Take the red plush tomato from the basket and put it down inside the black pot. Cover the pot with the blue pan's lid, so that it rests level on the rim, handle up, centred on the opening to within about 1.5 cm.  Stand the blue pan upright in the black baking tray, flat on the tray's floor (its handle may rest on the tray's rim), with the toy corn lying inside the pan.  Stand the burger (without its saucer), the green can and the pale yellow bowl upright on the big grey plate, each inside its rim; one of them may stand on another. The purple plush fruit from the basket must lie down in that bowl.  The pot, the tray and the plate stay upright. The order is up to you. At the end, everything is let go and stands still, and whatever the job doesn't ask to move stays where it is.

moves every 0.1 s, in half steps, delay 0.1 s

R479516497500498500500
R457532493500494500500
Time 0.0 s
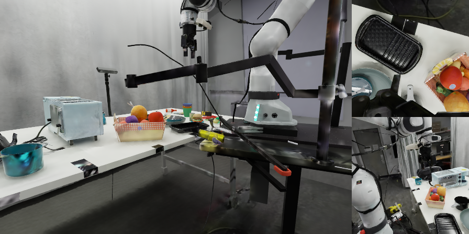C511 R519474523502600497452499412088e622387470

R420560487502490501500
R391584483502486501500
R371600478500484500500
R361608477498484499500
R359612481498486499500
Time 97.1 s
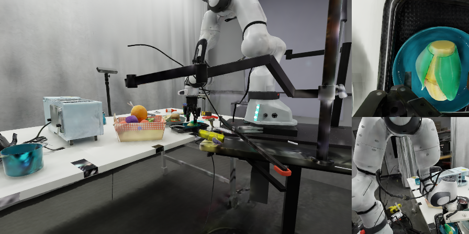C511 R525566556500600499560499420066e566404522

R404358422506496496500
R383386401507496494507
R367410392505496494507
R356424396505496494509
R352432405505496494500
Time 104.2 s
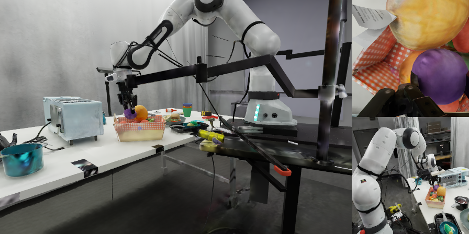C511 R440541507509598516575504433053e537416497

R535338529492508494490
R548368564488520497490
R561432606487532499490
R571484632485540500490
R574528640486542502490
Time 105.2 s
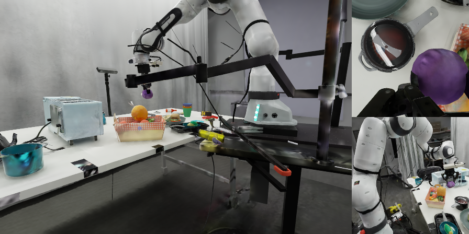C511 R459522549510599507542502409053e553404507

R538564632490546511490
R536568636490546511490
R534568637492548512490
R529566641492548512490
R523564641493546510490
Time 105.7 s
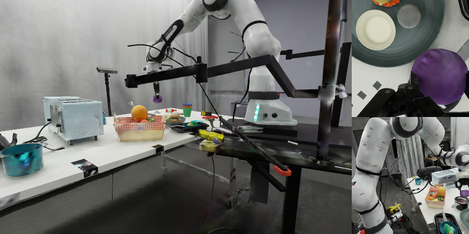C511 R472532576506600503514502401053e554408517

R518564641495544511490
R507558618495538511490
R497552596495530511490
R485536557494520508490
R474524528495510506490
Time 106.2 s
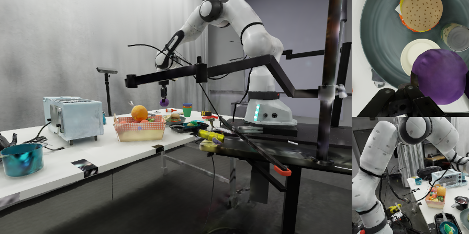C511 R481540599502600502489502401053e554416526

R468514507496504505490
R469510501496502505490
R470510497494502504490
R472512498494502504490
R478512499
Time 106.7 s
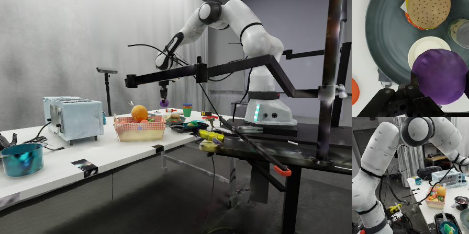C511 R480541602501600502486502401053e554418528

R486510498
R495506497
hold
R503496497
R503494497
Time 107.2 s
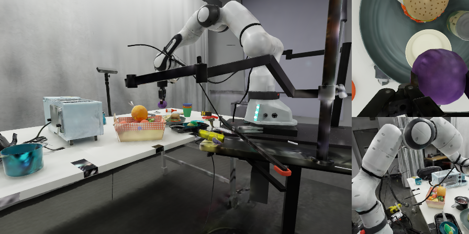C511 R477543602500600500485500401053e552421529

R505494498
R505496498
R505496498
R505496498
R505496498
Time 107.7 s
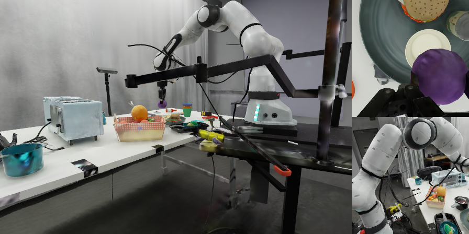C511 R477543602500600500485500401053e552421530

R505496498
R501524503500508500490
R499550506500516500490
R499582506500518500490
R498608508503516499490
R493608515504512500490
R488598516506508501490
R484574519505506503490
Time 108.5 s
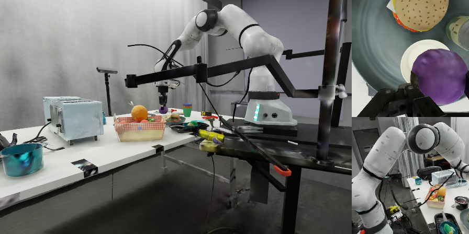C511 R479556600501600497480497402053e550426532

R484554521507506503490
R488538516507506503490
R492530512507506503490
R493522510506504501490
R493518510506504501490
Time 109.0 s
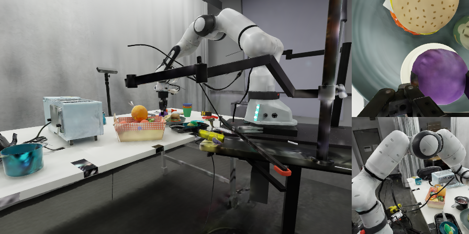C511 R479563600501600497479497402053e548431534

R493514510506504501490
R492514512506504501490
R492514512506504501490
R492514512506504501490
R493514510506504501490
R495510506
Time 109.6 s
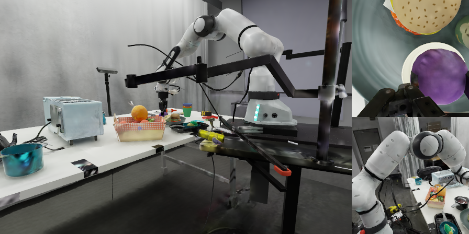C511 R478564601500600498478498403053e548432534

R496506505
R497500503
R498498504
R501496503
hold
